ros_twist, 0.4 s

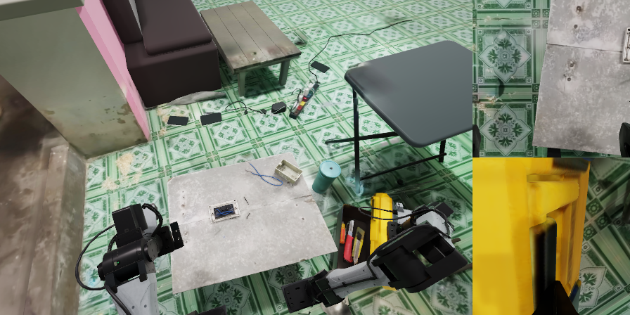R 69 -560 19, -12 -15 -98, -54 -82 19, 0. L 251 234 222, 34 2 -94, 8 -100 0, 98. Camera 77 51 893, 49 -13 -86, -26 -96 0

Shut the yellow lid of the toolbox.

right_twist: {linear: {x: 0.079, y: 0.126, z: -0.071}, angular: {x: 0.02, y: -0.05, z: -0.01}}
right_gripper: {position: 0.000}
left_twist: {linear: {x: 0.000, y: 0.000, z: 0.000}, angular: {x: 0.00, y: 0.00, z: 0.00}}
left_gripper: {position: 0.098}
